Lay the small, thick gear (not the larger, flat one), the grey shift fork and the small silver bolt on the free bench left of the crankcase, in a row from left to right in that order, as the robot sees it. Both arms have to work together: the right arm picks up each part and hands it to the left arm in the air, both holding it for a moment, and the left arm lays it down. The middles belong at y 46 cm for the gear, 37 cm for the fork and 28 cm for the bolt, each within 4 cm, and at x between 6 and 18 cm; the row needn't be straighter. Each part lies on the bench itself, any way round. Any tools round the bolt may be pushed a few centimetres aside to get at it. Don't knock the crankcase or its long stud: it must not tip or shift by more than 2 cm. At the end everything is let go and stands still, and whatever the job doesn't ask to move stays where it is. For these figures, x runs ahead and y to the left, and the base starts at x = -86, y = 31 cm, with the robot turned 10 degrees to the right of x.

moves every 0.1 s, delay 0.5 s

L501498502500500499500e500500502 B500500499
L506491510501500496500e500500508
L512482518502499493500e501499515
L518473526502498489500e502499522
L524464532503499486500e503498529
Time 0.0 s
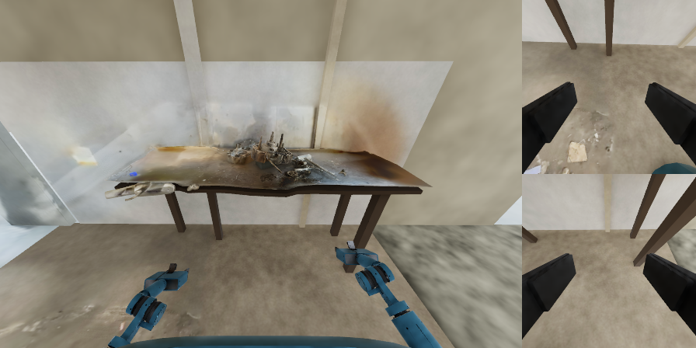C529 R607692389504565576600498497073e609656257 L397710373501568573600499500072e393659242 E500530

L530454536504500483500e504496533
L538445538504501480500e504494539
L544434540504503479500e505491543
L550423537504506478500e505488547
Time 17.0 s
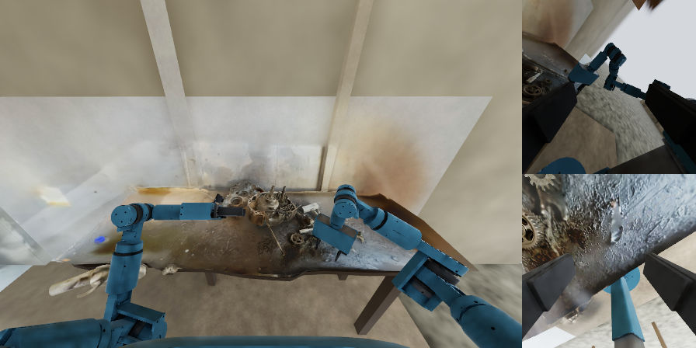C530 R567655358500600501577500436073e622609317 L487588347600499499499429430072e407641294 E500530

B519498500
B519499500
B519499500
B519499500
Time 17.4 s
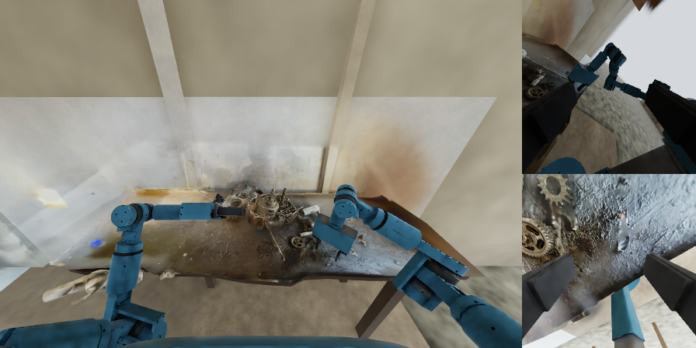C530 R568657359500600501577500436073e623611318 L487590348600499499499429430072e407643296 E500530

B519498500
B519498500
B519498500
B519499500
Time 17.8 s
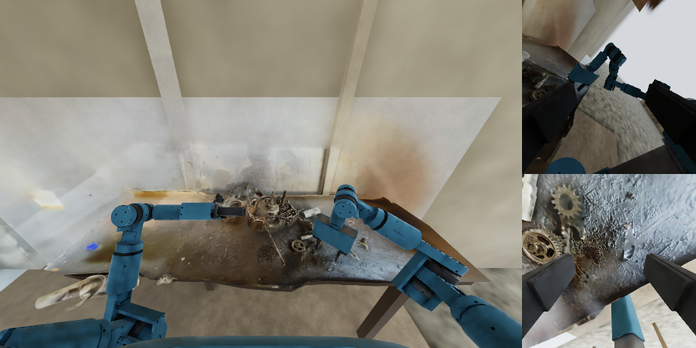C530 R571661357500600501576500435073e626615315 L490594347600499497498429430072e410647295 E500530

B519499500
B519499500
B519499500
B519498500
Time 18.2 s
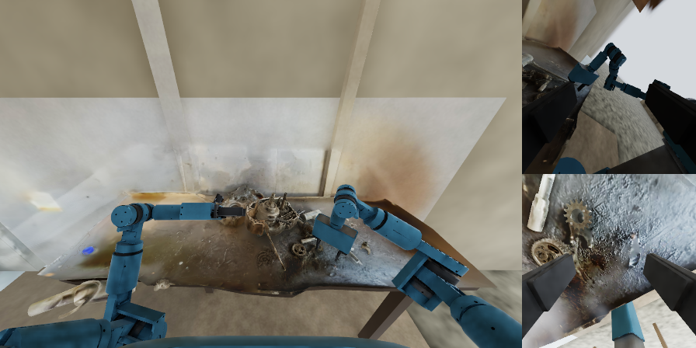C529 R567655357500600501576500435073e622609316 L486588347600499498498429430072e406642294 E500530

B519498500
B519498500
B519499500
B519499500
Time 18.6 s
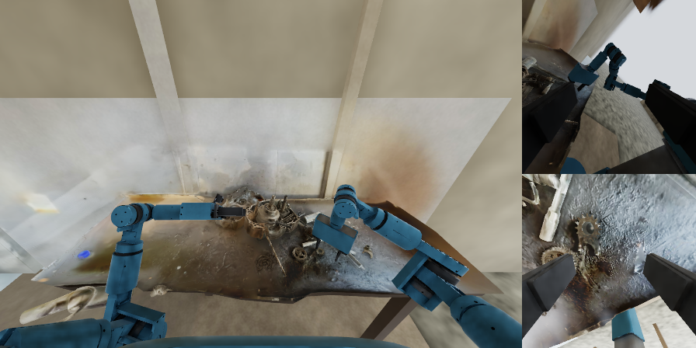C530 R567656358500600501576500435073e622610317 L486589348600499498498429430072e406642295 E500530

B519499500
B514499500
B509499500
hold
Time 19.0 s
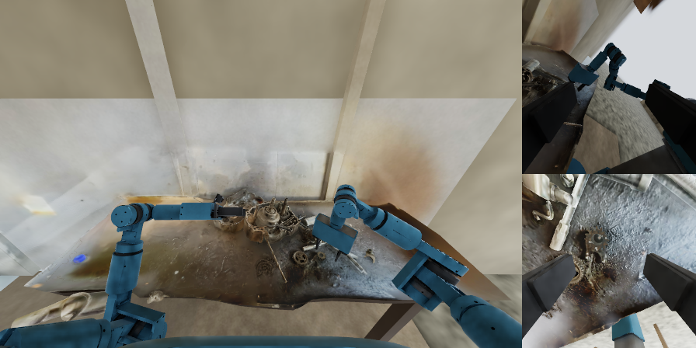C530 R568656358500600501576500435073e622610317 L487589348600499498498429430072e406643297 E500530

hold
hold
hold
R499506501500500500480
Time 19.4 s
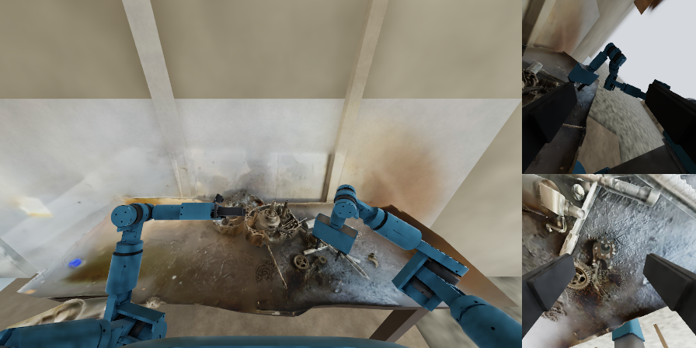C529 R569655358500600501576500435073e623609317 L488588348600499498498429430072e408641296 E500530

R499512501500500500480
R499512500500500500491
R499508500e491512495
R499508501e490513494
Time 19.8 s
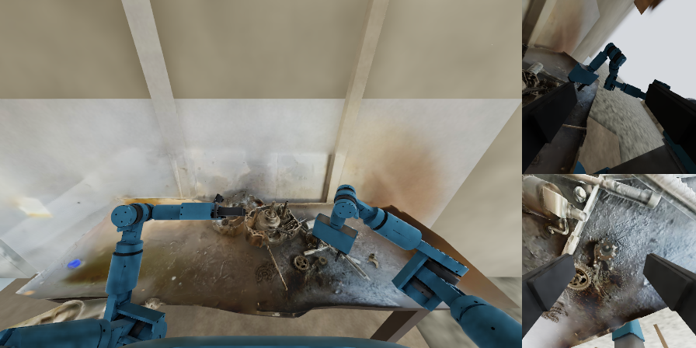C529 R569655358500600501576500435073e623610316 L488588348600499498498429430072e408641296 E500530

R498509500
R500509500
R500508500
R499507500e494508496
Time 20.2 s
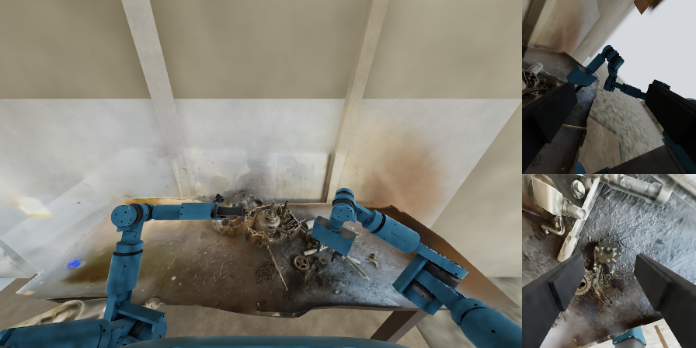C529 R569660358500600501576501435053e623612315 L488588348600499498498429430072e408641296 E500530

R500506500e493509496
R499506500
R499505500
R500504500
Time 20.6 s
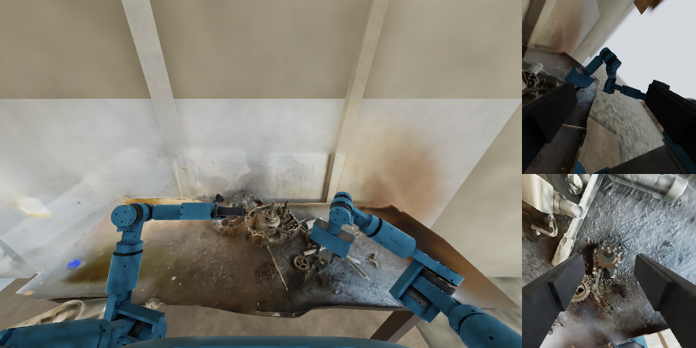C529 R568663358500600501576501435053e621616313 L488588348600499498498429430072e408641296 E500530

R500504500
R500503500
R500502500e494506497
R500502500e493507496
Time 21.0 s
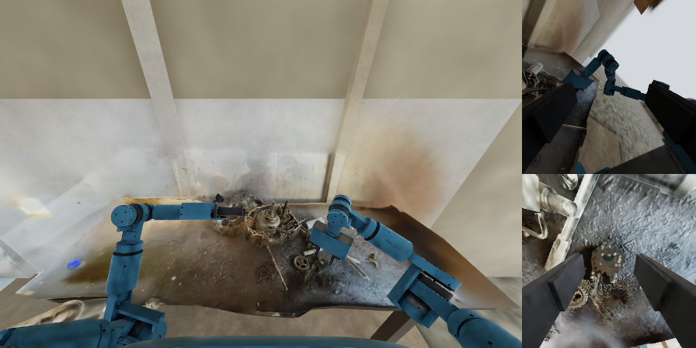C529 R568666359500600501576501435053e619618312 L488588348600499498498429430072e408641296 E500530

R498503499
R500503499
R500502500
R500502500
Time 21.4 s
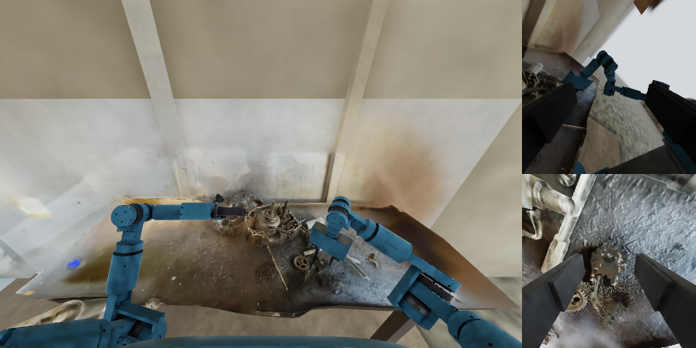C529 R568668359500600501576501435053e619619311 L488588348600499498498429430072e408641296 E500530

R500502500
R500502500
hold
R500502500
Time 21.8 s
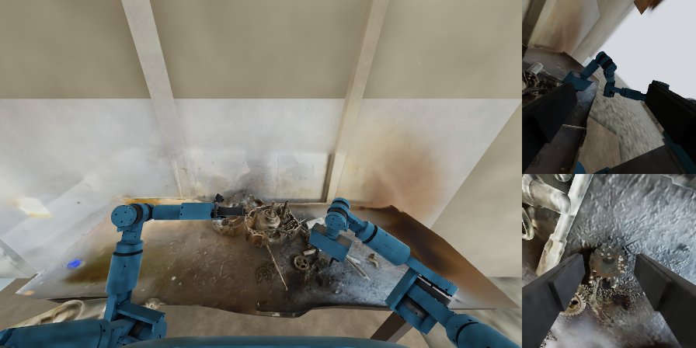C529 R568669359500600501576501435053e618621310 L488588348600499498498429430072e408641296 E500530

R500502500e495505497
R500502500e494505497
R499502499
R500502499
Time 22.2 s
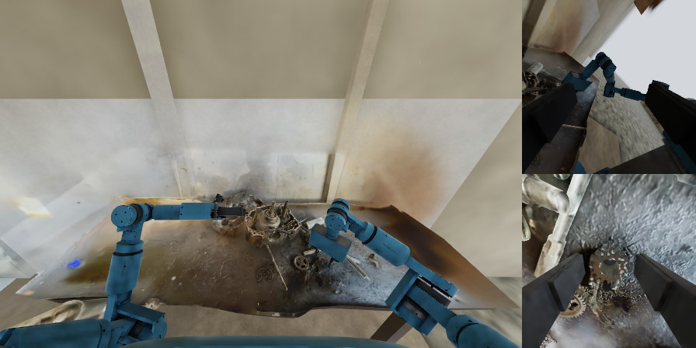C529 R568670359500600501576501435053e617622310 L488588348600499498498429430072e408641296 E500530

hold
hold
hold
hold
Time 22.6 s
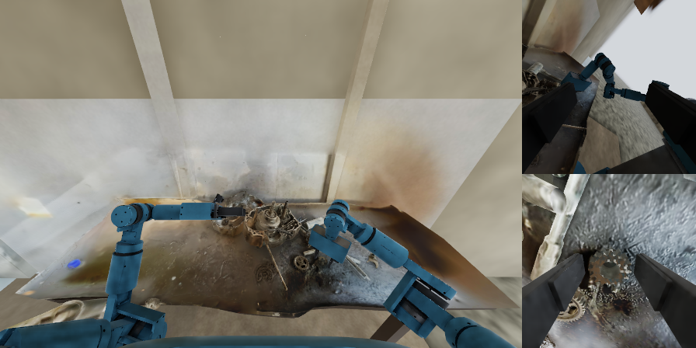C529 R568671359500600501576501435053e616623309 L488588348600499498498429430072e408641296 E500530

hold
R500499500500500500494
R500499501500500500494
R500500500500500500489
R500500500500500500489
R500499500500500500489
R500499500500500500489
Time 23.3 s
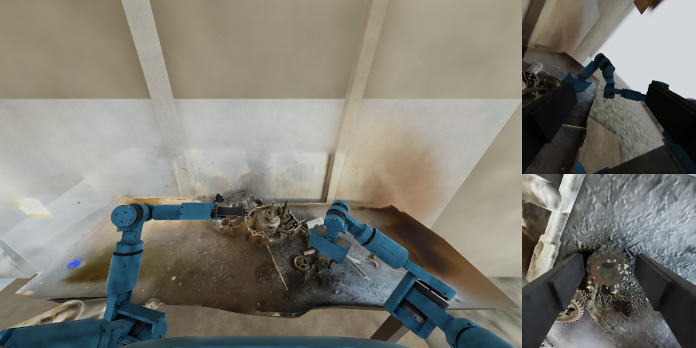C529 R568671358500600501576500435049e616623309 L488588348600499498498429430072e408641296 E500530

R500500500500500500489
R500500500500500500494
R500499500500500500494
R500493500500500500494
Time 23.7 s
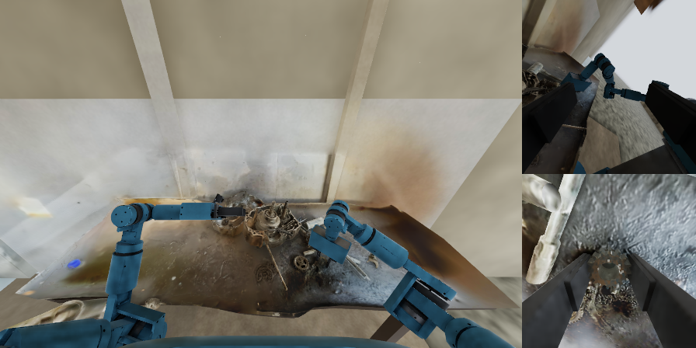C529 R568672359500600501576500435036e616623309 L488588348600499498498429430072e408641296 E500530

R500487500500500500504
R499486501
R499486501
R500487500
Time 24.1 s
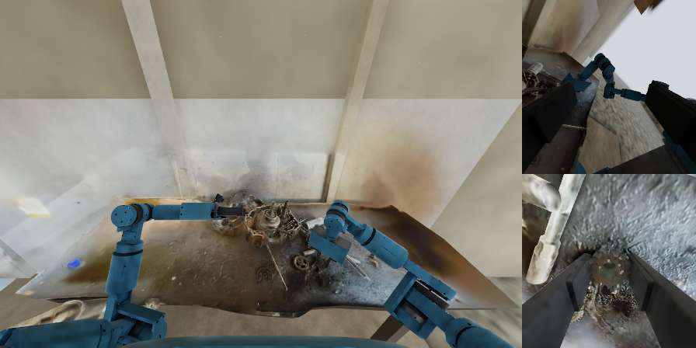C529 R568672359500600501576500435036e616623309 L488588348600499498498429430072e408641296 E500530

R500487500
R499486501
R499486501e492498503
R500486500e492499503
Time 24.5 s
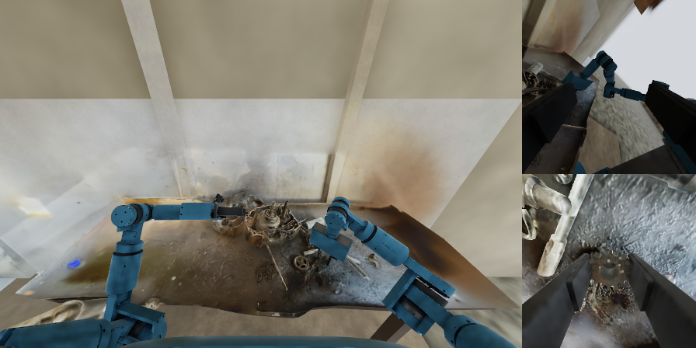C529 R568667358500600500577500436036e616621310 L488588348600499498498429430072e408641296 E500530

R498486500
R499485501
R500485500
R499490500
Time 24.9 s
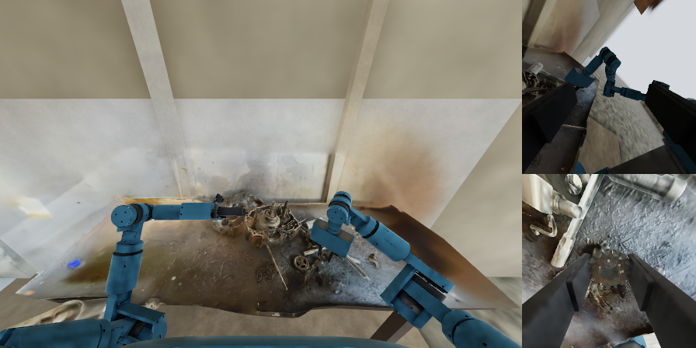C529 R568661359500600501576500435036e615619312 L488588348600499498498429430072e408641296 E500530

R499490501
R500487500e491498503
R500486500e490499503
R498486500
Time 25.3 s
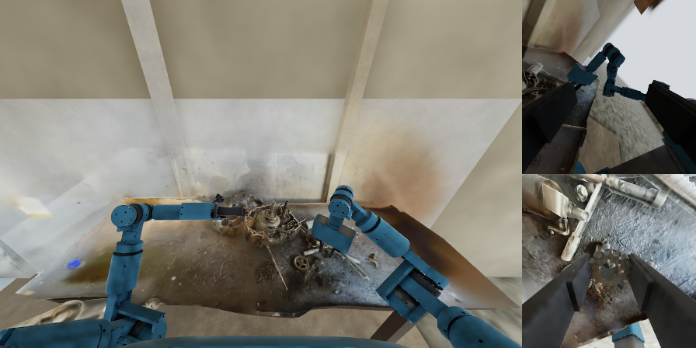C529 R568655358500600500577500436036e613618314 L488588348600499498498429430072e408641296 E500530

R499487501
R500494500
hold
hold
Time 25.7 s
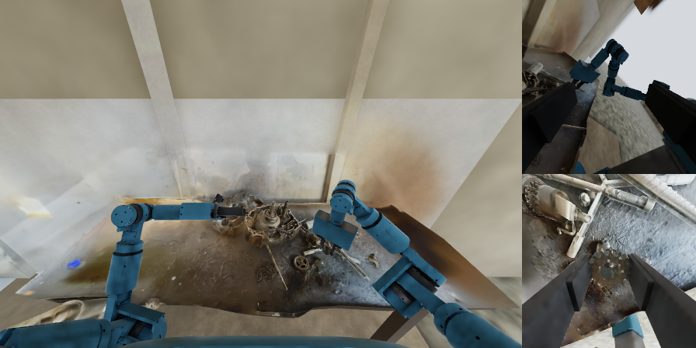C529 R568650358500600500576500435036e611616315 L488588348600499498498429430072e408641296 E500530

hold
R494500500500500502500e498500500
R476501498500498508500e496504498
R455502495500496517500e494509495
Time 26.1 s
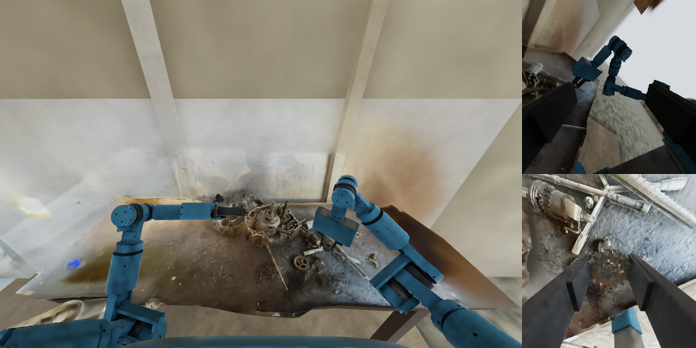C529 R568647359500600501577500436036e610615316 L488588348600499498498429430072e408641296 E500530

R437498492500496524500e491514491
R424490488499496530500e488517489
R417478484498496534500e487519486
R416464482497498537500e485521484
R422449482496500539500e485522482
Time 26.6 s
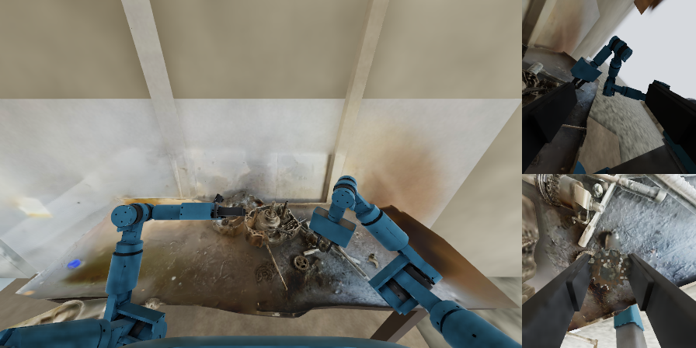C529 R557647358486599501578511438036e608618315 L488588348600499498498429430072e408641296 E500530

R433437484495501540500e485522480
R448430488495503539500e485520480
R463429492494504536500e486519480
R479434496494504531500e487515483
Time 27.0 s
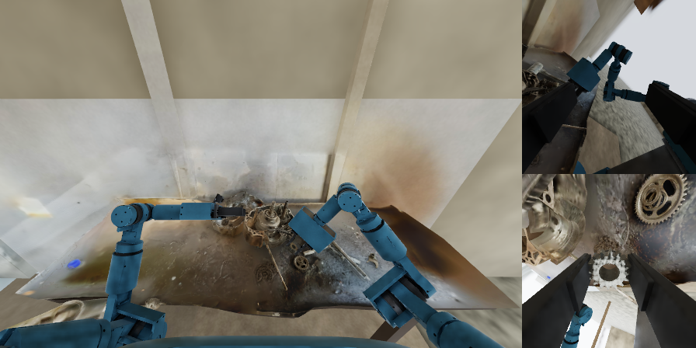C529 R521637352439579498565548441036e603625309 L488588348600499498498429430072e408641296 E500530

R490444500494504526500e489512485
R497458502495503519500e492509488
R500476502497502511500e496505493
R501492500499501503500e499502497
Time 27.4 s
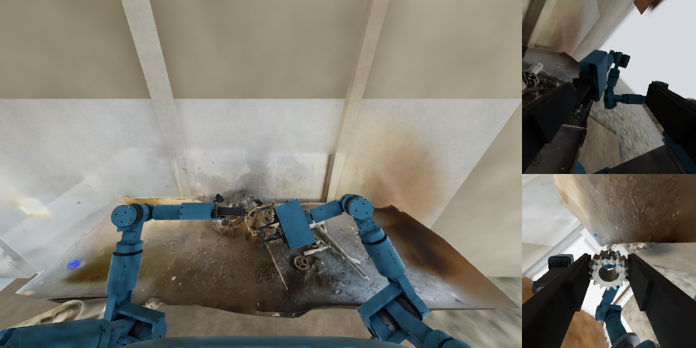C529 R497607347405531497525572435036e597634302 L488588348600499498498429430072e408641296 E500530

hold
hold
hold
hold
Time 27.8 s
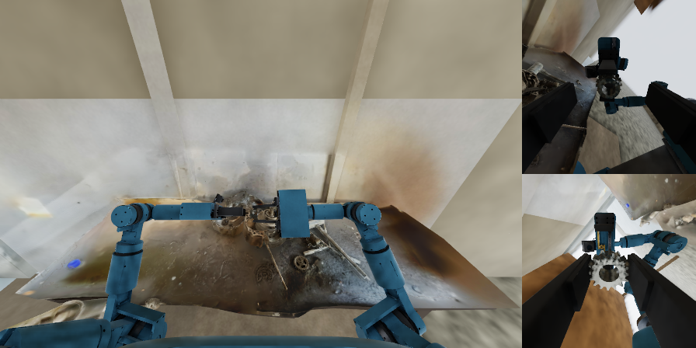C529 R495589348400501501500571430036e593638297 L488588348600499498498429430072e408641296 E500530

L504499500500500500494
L508499499500500500494
L508499499500500501489
L507499499500500500489e490499502
L506499499500500500490e487500501
L506501499500500501494
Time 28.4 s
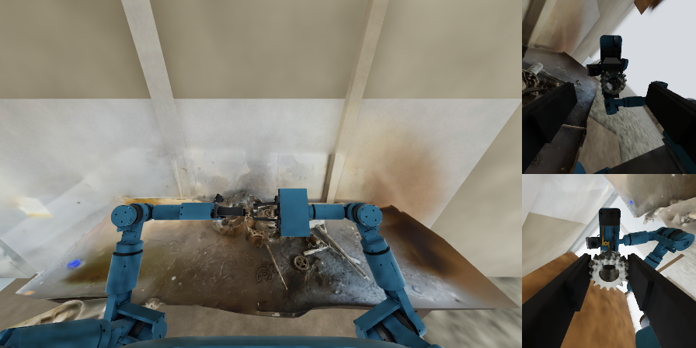C529 R495588348400501501500571429036e593638296 L488588348600499498498429430068e407641296 E500530

L506499500
L504499499
L503499499e490499501
L503500500e487498502
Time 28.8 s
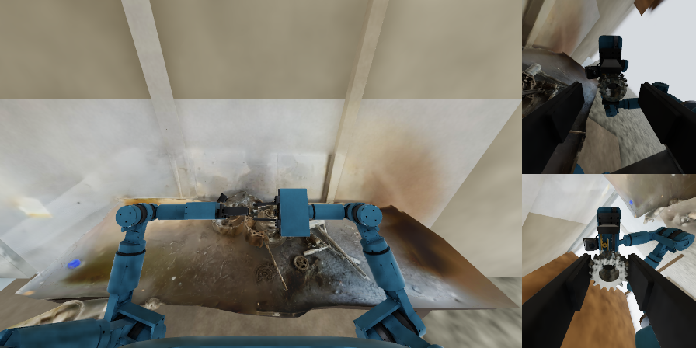C529 R495588348400501501500571429036e593638296 L492588348600500498499429430052e407641296 E500530

L503501500
L504499500
L503499500
L503499499
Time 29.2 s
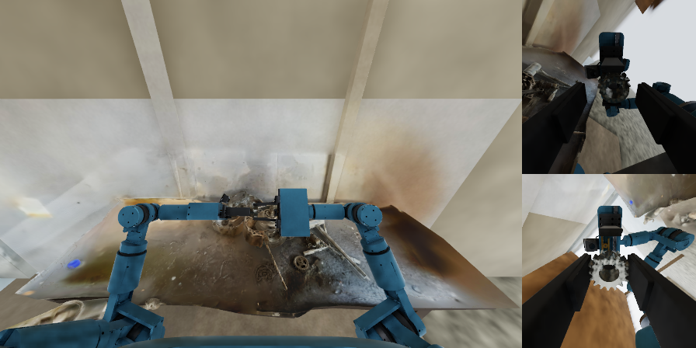C529 R495588348400501501500571429036e593638296 L494588348600499499499429430051e406641296 E500530

L503500499e492499501
L502500500e490498502
L502501500
L502499500
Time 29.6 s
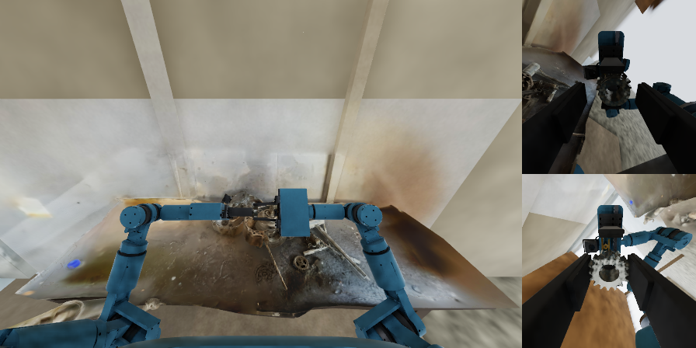C529 R495588348400501501500571429036e593638296 L495588347600500498499429430051e404641297 E500530

L502499500
L502499500
L502499500
L503500499e493498501
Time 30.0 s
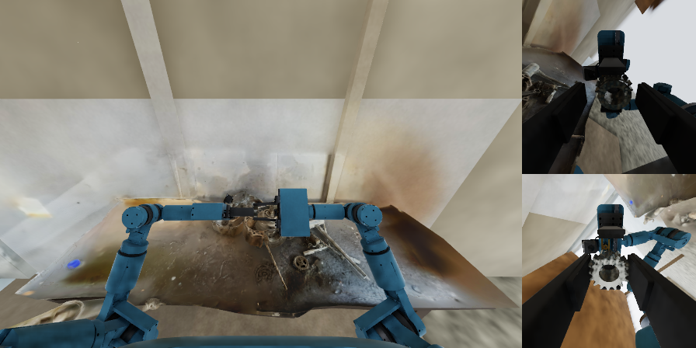C529 R495588348400501501500571429036e593638296 L496588347600500498499429430051e403641297 E500530

L503500499e492498502
L502500499
L501499500500500500494
L500499500500500500494
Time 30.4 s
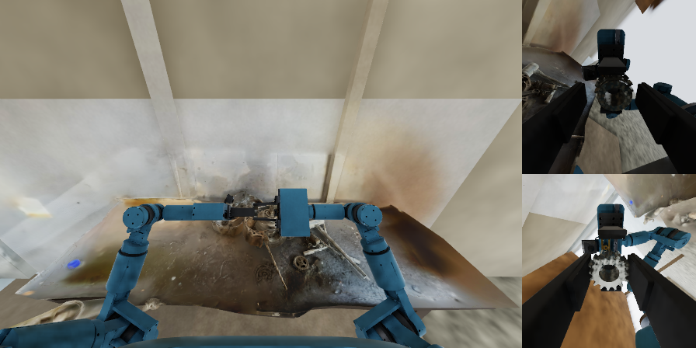C529 R495588348400501501500571429036e593638296 L497588347600500498499429430051e402641297 E500530

L500500500500500500489
L500500500500500500489
L500499500500500500489
L500499500500500500489
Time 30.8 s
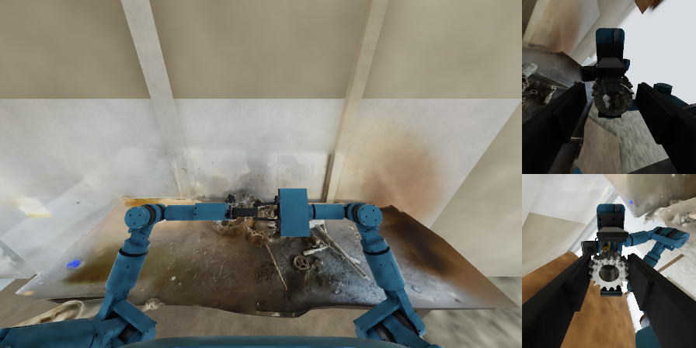C529 R495588348400501501500571429036e593638296 L498588347600500498499429430047e401641298 E500530

L500500500500500500489
L500500500500500500494
L500499500500500500494
L500499500500500500494
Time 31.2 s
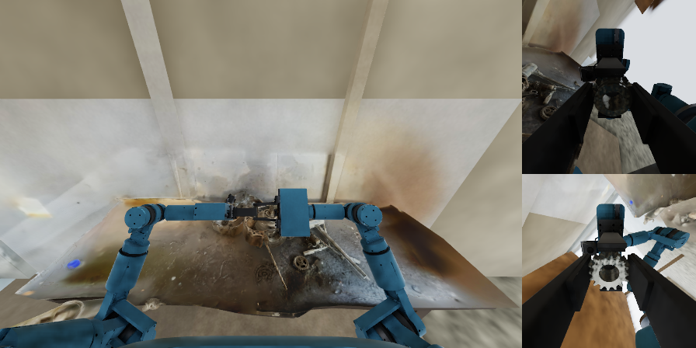C529 R495588348400501501500571430036e593638296 L498588347600500498499429430033e401641298 E500530

L500499500500500500504
hold
hold
R500499500500500500516
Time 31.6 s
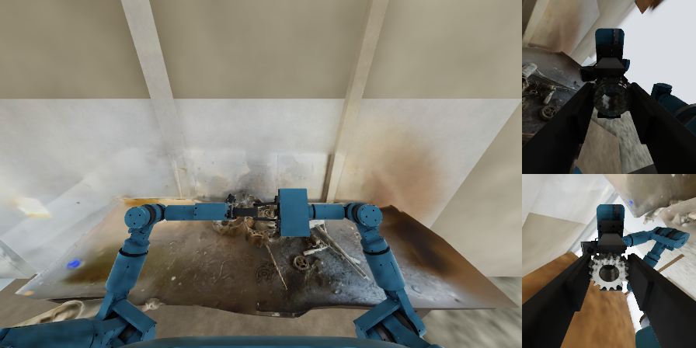C529 R495588348400501501500571429036e593638296 L498588347600500498499429430033e401641298 E500530

R500499500500500500516
R500500500500500500508
hold
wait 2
R503499500
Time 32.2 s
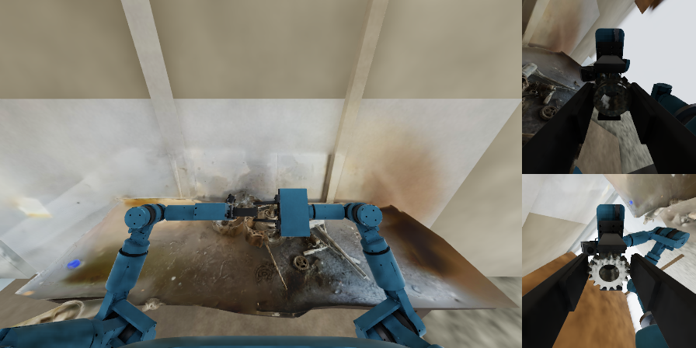C529 R495588348400501501500571429050e593638296 L498588347600500498499429430033e401641298 E500530

R506499500
R506500500
R506500500e514499502
R506499500e516498502
R505501501
R504500500
R503499500
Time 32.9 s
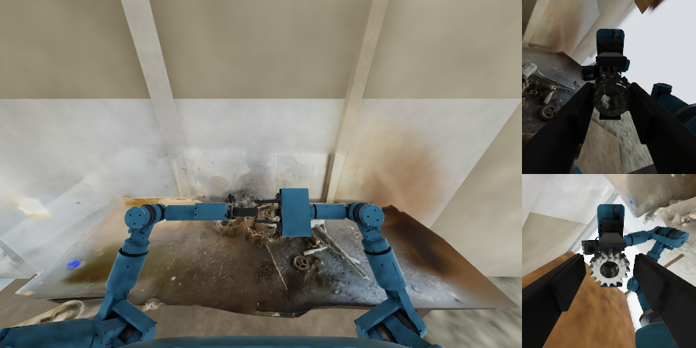C529 R497588348400500501500571429050e595638296 L498588347600500498499429430033e401641298 E500530

R506495500
R509491500e513496504
R508493500e512496504
R504498500
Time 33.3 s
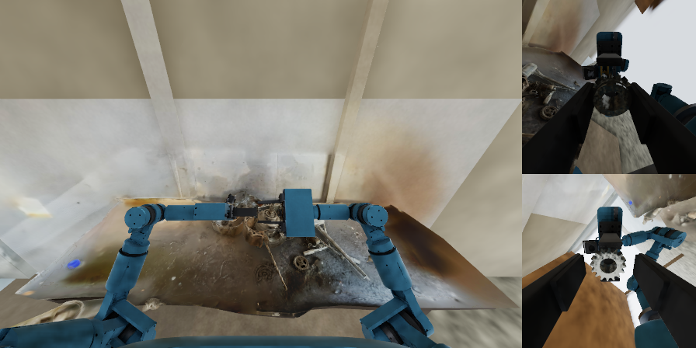C529 R499588348400501501500571429050e599638297 L498588347600500498499429430033e401641298 E500530

hold
hold
hold
L500507500499501503500e498498501
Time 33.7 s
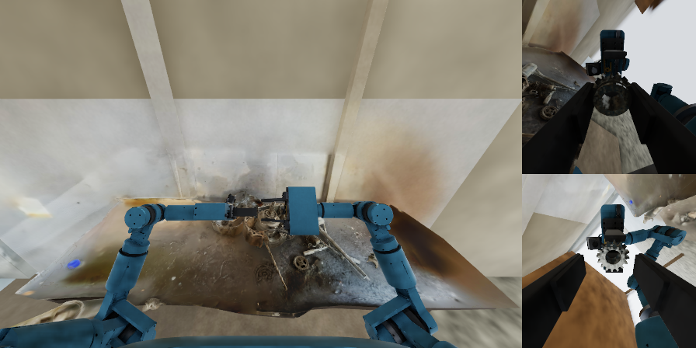C529 R502586348400500501499571429050e601637298 L498588347600500498499429430033e401640298 E500530

L500528499496501511500e492496505
L496554499491501522500e484492508
L485576500487500531500e478487513
L468590503485497538500e473484515
L446596507484492544500e469480516
L424591512485487547500e468478515
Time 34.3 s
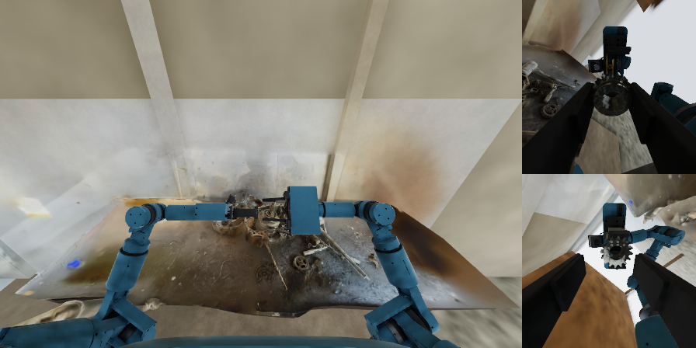C529 R502586348400500501499571429050e602637298 L498593347600507497503427432033e399639299 E500530

L407579513487483546500e468477514
L399559513490479544500e469477511
L397541513494478541500e473477510
L409522510497480534500e477481507
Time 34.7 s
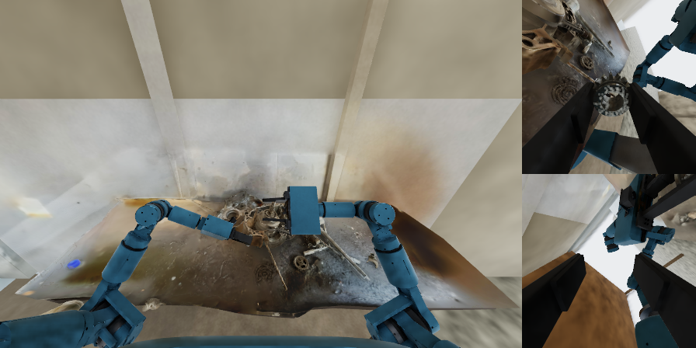C529 R502586348400500501499571429050e602637298 L485632348580559494550428451033e389633304 E500530

L430510507499484525500e483485505
L459503503500491514500e490491502
L486500501500497505500e496497501
L498499500
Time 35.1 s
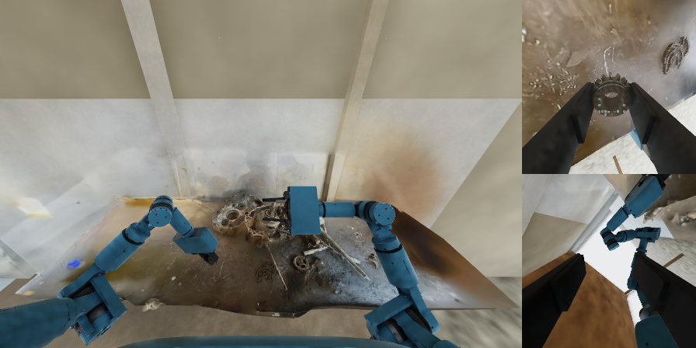C529 R502586348400500501499571429050e602637298 L442661354526597498595474484033e377625310 E500530

hold
hold
hold
R502507503502500497500e503499501
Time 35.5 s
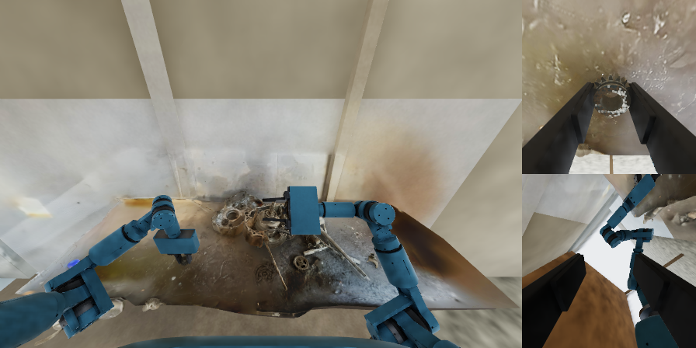C529 R502586348400500501499571429050e602637298 L422664356502600499600498499033e371620311 E500530

R510530510506501489500e513495504
R525559520511502478500e525491507
R546581529514502467500e536485510
R572593535515501460500e544480511
R602596537514499455500e549476509
R629588533509498452500e551473506
